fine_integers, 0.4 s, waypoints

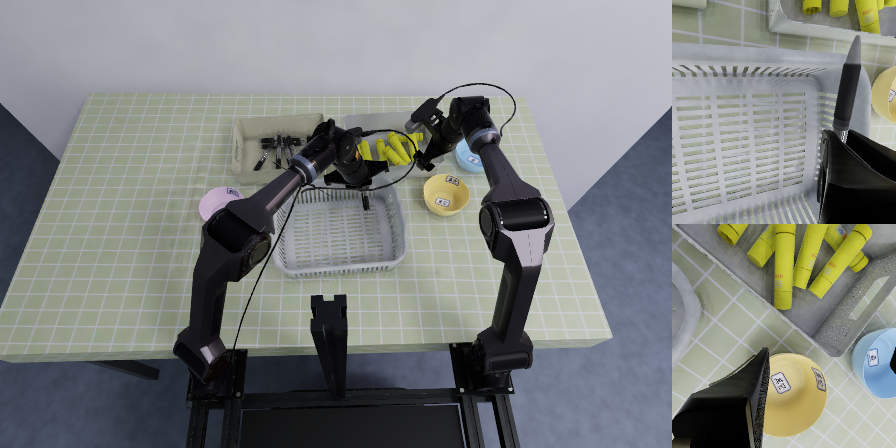R 488 -222 136, 32 4 -95, 67 -72 19, 99. L 386 -38 138, 19 -28 -94, 5 -95 29, 9. Camera -138 14 894, 48 2 -87, 0 -100 -2
48776,-22176,13554,27962,11413,4854,9894,38618,-3813,13832,28352,1080,2546,897

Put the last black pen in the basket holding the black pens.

48762,-22195,13544,27959,11410,4844,9979,50627,7664,13491,26528,1510,3752,0
